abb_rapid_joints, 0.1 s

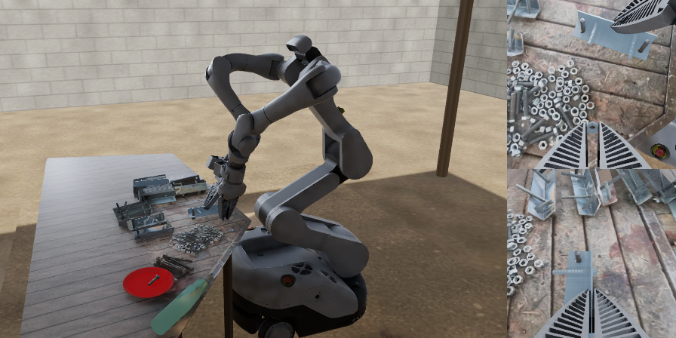R joints 51 5 -140 -122 162 50 -52, 436 45 38, 55 2 -84, 3 -100 0, 3. L joints -76 69 155 -122 -61 36 -20, 412 233 73, 11 -28 -95, -93 -38 0, 14. Base. Camera 841 1792 854, -31 -89 -34, -94 33 0
T_ROB_R: MoveAbsJ [51.3,5.5,-139.7,-122.1,162.3,50.2,-52.4], vmax, fine, tool0;
T_ROB_R: g_MoveTo 2.5;
T_ROB_L: MoveAbsJ [-76.3,68.7,155.4,-122.4,-60.7,36.2,-20.4], vmax, fine, tool0;
T_ROB_L: g_MoveTo 13.9;
Set_base [0.0,0.0,0.0];

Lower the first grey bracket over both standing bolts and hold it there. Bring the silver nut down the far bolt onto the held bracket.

T_ROB_R: MoveAbsJ [51.1,5.5,-139.8,-121.9,162.2,50.2,-52.3], vmax, fine, tool0;
T_ROB_R: g_MoveTo 0.0;
T_ROB_L: g_MoveTo 0.0;
